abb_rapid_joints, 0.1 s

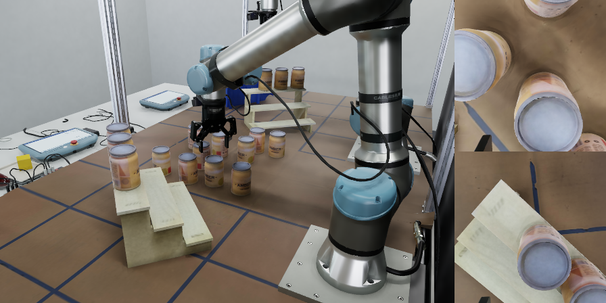R joints 66 -80 77 -87 -90 -20, 574 -486 346, 0 0 -100, -7 -100 0, 87. L joints -100 -101 -110 -60 90 26, 484 149 125, 0 0 -100, -61 -80 0, 87. Camera -47 1052 593, 43 -80 -41, -88 -47 0
T_ROB_R: MoveAbsJ [65.6,-80.1,76.6,-87.2,-89.8,-20.2], vmax, fine, tool0;
T_ROB_R: g_MoveTo 87.3;
T_ROB_L: MoveAbsJ [-100.3,-100.8,-110.1,-59.5,90.4,26.3], vmax, fine, tool0;
T_ROB_L: g_MoveTo 87.0;

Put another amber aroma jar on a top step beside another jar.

T_ROB_R: MoveAbsJ [69.1,-77.3,75.7,-89.1,-89.8,-19.9], vmax, fine, tool0;
T_ROB_R: g_MoveTo 87.5;
T_ROB_L: MoveAbsJ [-100.4,-101.1,-110.1,-59.4,90.2,26.3], vmax, fine, tool0;
T_ROB_L: g_MoveTo 87.3;
